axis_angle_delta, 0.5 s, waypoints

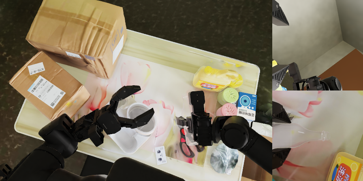R 348 -130 29, 23 11 -97, 44 -90 0, 56. L 316 54 285, 71 -66 22, -47 -69 -55, 88. Camera 149 34 1055, 23 8 -97, 34 -94 0

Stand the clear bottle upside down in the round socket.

right position: 0.0 0.0 3.4; rotation: 0.70 0.17 -0.69 2.9; gripper: 1.4
left position: 0.0 0.0 0.0; gripper: 8.8
